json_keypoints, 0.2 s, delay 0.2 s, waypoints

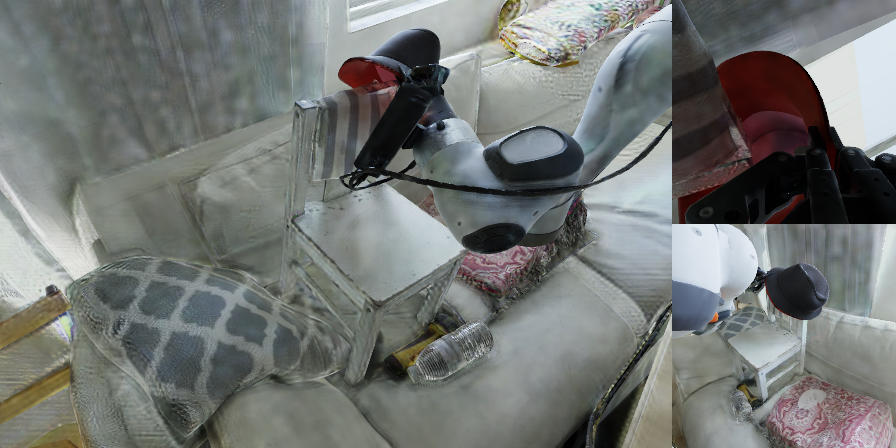R 646 19 573, 80 -56 19, -39 -26 88, 8. Camera 267 587 865, 52 -52 -68, -74 -67 -5
{"arm": {"points": [549.3, 87.1, 550.5, 651.2, 23.0, 560.6, 640.4, 15.8, 585.2]}}

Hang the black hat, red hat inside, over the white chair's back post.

{"arm": {"points": [566.9, 91.1, 529.1, 662.6, 18.5, 538.4, 653.7, 11.8, 555.0]}}
